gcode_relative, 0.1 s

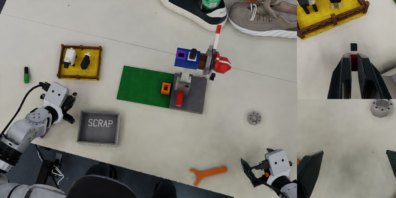R 264 -331 38, 62 48 -62, 59 -81 -5, 82. L 285 240 39, 71 -17 -68, -22 -97 1, 8. Camera 79 -60 947, 28 8 -96, 27 -96 0

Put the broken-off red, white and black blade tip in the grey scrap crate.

T2 G91 G1 X0.2 Y-14.4 Z10.6 A-0.2 B-0.4 C-4.8 S0.0
